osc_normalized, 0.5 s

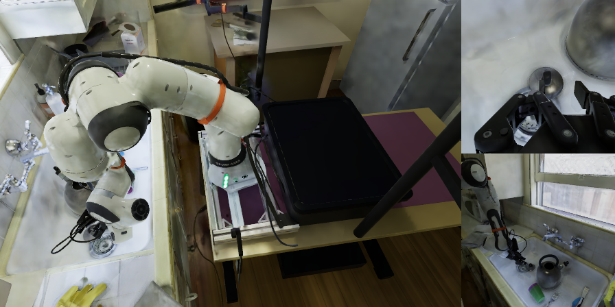R 520 58 93, 67 -30 -67, -42 -91 -1, 46. Camera 81 607 1058, -11 -64 -76, -99 17 0

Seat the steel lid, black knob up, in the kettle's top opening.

[0.047, -0.009, -0.090, -0.030, -0.008, 0.054, -0.06]
